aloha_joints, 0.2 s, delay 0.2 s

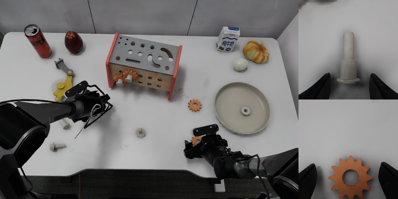R joints 40 96 -12 31 -24 -11, 224 -191 18, 54 17 -82, 29 -96 0, 72. L joints -32 111 -54 41 35 -106, 327 199 17, 29 24 -93, 65 -76 1, 44. Camera -2 -5 851, 41 -1 -91, 3 -100 3
[-0.557, 1.942, -0.939, 0.715, 0.619, -1.845, 0.44, 0.692, 1.673, -0.203, 0.538, -0.426, -0.196, 0.72]

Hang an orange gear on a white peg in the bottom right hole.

[-0.557, 1.942, -0.939, 0.715, 0.619, -1.845, 0.39, 0.686, 1.681, -0.206, 0.535, -0.421, -0.193, 0.68]
